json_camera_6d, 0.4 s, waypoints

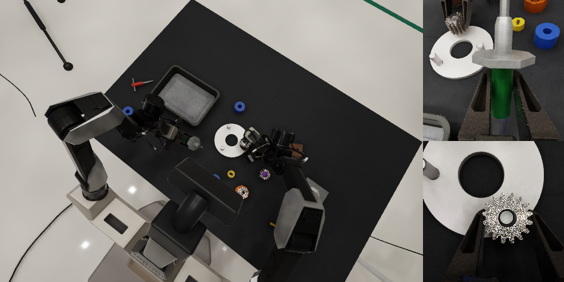R 136 9 843, -46 -29 84, 72 -68 15, 43. L -72 5 768, 86 42 27, -43 90 -4, 18. Camera 855, 0 -22 -98
{"right": {"position": [0.136, 0.009, 0.843], "rotation": [-0.530, -0.669, -0.522, 0.716, -0.683, 0.148], "gripper": 0.043}, "left": {"position": [-0.072, 0.005, 0.768], "rotation": [0.262, 0.085, -0.961, -0.428, 0.903, -0.037], "gripper": 0.018}}

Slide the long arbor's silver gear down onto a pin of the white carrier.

{"right": {"position": [0.135, 0.010, 0.852], "rotation": [-0.531, -0.670, -0.519, 0.712, -0.684, 0.155], "gripper": 0.000}, "left": {"position": [-0.072, 0.005, 0.768], "rotation": [0.260, 0.087, -0.962, -0.428, 0.903, -0.035], "gripper": 0.000}}
